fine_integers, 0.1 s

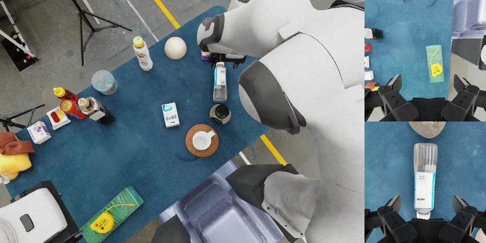R 523 -399 141, -14 12 -98, 58 82 2, 85. L 331 252 514, 1 -1 -100, -100 -2 -1, 85. Camera 276 -6 985, 17 -12 -98, -57 -82 0
52320,-39931,14073,-8985,-28334,-1030,8456,33086,25213,51408,-22440,21977,-138,8489

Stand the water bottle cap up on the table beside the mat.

52734,-40437,12537,-9395,-28186,-769,8489,33083,25215,51404,-22441,21977,-136,8489
